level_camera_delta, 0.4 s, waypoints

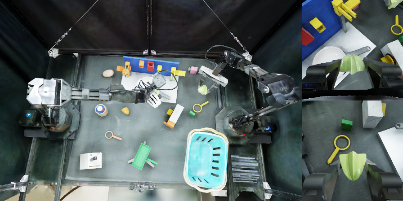R 283 948 358, -35 81 -46, -87 -10 49, 39. L 29 905 330, 45 80 41, 62 5 -78, 44. Camera 1043, 1 95 30, 100 -1 0

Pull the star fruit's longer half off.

R508534540481521501461 L555520518463458475456
